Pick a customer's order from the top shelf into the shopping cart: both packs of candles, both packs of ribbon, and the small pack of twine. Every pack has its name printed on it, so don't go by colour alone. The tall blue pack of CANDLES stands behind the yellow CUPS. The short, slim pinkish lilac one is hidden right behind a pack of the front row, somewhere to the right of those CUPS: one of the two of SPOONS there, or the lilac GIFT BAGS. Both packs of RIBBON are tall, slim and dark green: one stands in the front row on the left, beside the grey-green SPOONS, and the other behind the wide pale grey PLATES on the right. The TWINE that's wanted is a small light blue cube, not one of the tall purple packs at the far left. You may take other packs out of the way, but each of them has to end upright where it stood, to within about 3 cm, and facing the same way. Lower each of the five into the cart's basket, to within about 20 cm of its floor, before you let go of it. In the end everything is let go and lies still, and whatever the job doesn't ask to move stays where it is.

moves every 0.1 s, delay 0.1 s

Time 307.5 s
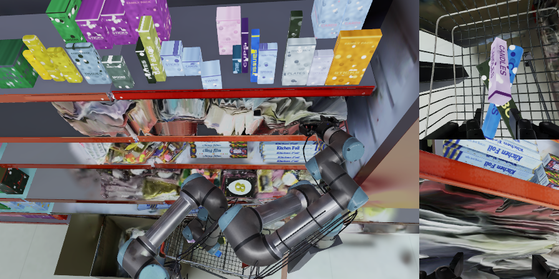C560 R580787430476557579404499472088 L442999358492597477526524594048

R490489487491500500500 L488478503499491501506
R485481477485500499500 L480467503499485502500
R480472468480500498500 L473455504499480503500
R478463460478500496500 L466445504500476504500
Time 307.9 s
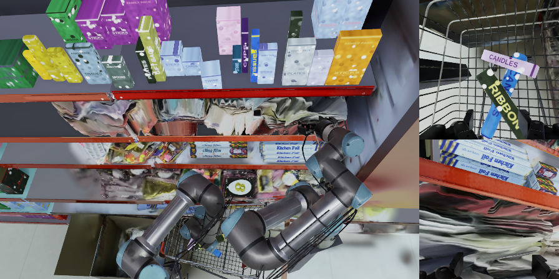C560 R577784427476563573404496472088 L438999359493597476517525595062

R478457455477501495500 L462437504500473504500
R480454456479502493500 L460434503500471504500
R483452458482503492500 L458432503500471504500
R485451464486503492500 L458431502500470504500
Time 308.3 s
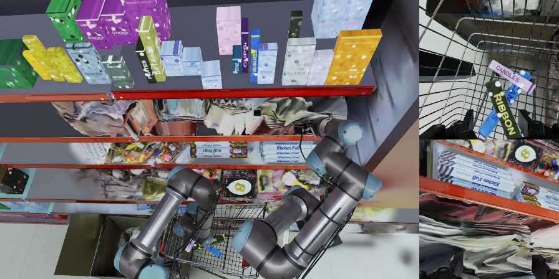C560 R571774417478577560404494473088 L430999360494596474496525597062

R487450469490504492500 L458431502500470504500
R488450475494504492500 L458430501501470505500
R488450480497504492500 L457430501501470505500
R488449485501504493500 L457430500502469505500
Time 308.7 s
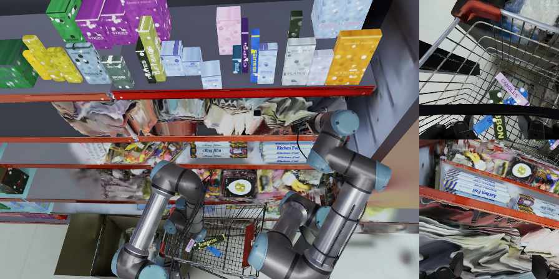C560 R568763409485584553403498476088 L420983360497596473471525593062

R488449489503504494500 L456431500502469505500
R488449493506504495494 L456431499502469505507
R487449495508503496494 L455431498502469505507
R487449497509503497491 L455431497503469505510
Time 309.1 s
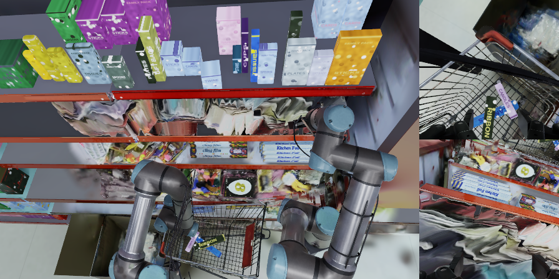C560 R565751406492584554402504479088 L409966361500597475448522583062

R488448499510502497490 L455431496504469505510
R489448500511502498491 L454431494504469504510
R490448500511502498494 L454431493505469504506
R490448501511502498493 L453431491505469504508
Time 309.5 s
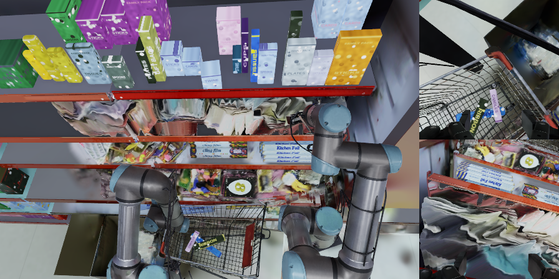C560 R562738405495579561402508482079 L399950360502597477428517567071

R491448502512502499495 L453431490505469504506
R492449503512502499494 L453431488506469505508
R492449504512503500495 L454431486506469505506
R493449506512503500493 L454431483507469504507
